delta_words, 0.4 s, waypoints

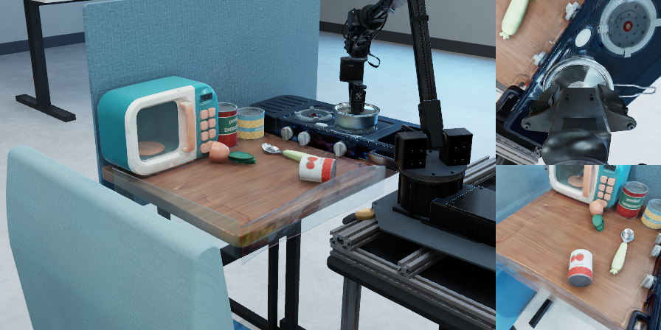R 224 370 1265, 0 100 2, 8 -2 100, 52. Camera 464, 0 37 93, 100 0 0

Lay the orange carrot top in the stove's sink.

R left 20 up 18 near 8 tipaway 0 open 1
